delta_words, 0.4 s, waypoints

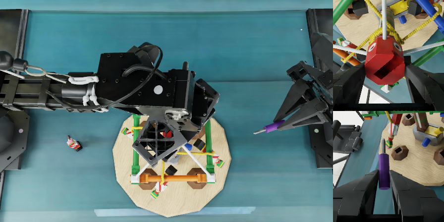R 227 553 140, -73 50 -46, -30 38 88, 12. L 18 517 108, 0 100 0, 70 0 71, 42. Camera 775, 1 96 28, 100 -1 0

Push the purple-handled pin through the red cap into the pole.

R left 62 up 19 near 15 tipnear 5 cw 11 tipright 1 close 12 L near 1 tipaway 0 close 10
